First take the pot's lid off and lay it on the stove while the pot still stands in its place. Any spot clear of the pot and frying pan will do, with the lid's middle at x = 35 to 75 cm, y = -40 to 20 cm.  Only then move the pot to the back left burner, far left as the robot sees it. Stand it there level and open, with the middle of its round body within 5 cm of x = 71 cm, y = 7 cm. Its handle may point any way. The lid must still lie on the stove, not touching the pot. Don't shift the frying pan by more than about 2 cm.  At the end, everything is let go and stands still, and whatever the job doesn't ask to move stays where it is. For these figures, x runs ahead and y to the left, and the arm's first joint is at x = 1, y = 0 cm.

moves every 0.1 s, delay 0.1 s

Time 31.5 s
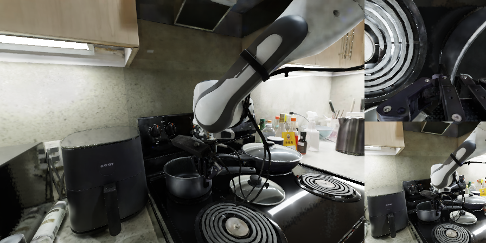C509 R515577371496600503436495577008e591455294

R502505504
R502503504
R502503504
R502503504
R502503503
R502503504
R502503503
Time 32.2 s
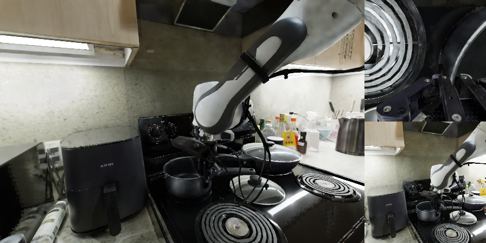C509 R515577371496600504436494577008e591455294

R502503503
R502503503
R502503503
R502503503
R502503503
R502503502
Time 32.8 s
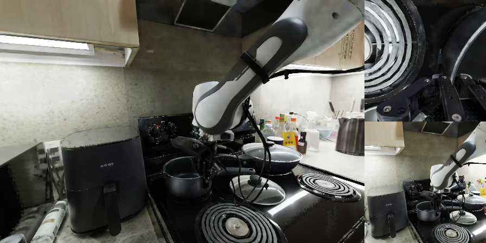C509 R515577371497600505437494577008e591455295

R502503502
R502503501500501499540
R502503501500500499540
R501503500499500499540
R499499500499500500533
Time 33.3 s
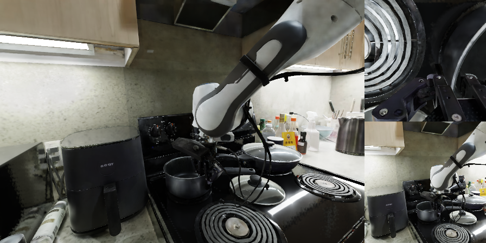C509 R516579372498600505437495578029e590456295

R497495499500500501524
R496492500500500501515
R497492500500500501506
R497492499
R497492499
